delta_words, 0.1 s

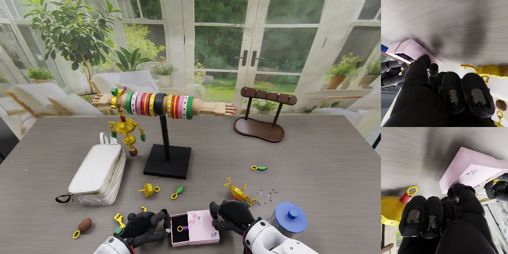R 61 647 270, -72 69 1, 0 2 -100, 0, tips -9 -147 199, 1 -143 187, -10 -117 108, 4 -115 106, 15 -113 97. L -74 662 247, 83 56 0, -1 1 100, 6, tips -5 149 193, 0 149 177, -8 129 111, 4 125 96, 20 119 86. Camera 690, -1 68 73, 100 1 0

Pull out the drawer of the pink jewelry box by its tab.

R right 10 down 9 tipnear 1 cw 1 tipright 1 close 1i500499501m500500500l500500500 L left 12 down 4 away 7 ccw 1 tipleft 1 close 6t500500500i500501501m500500500r500500500l500500500
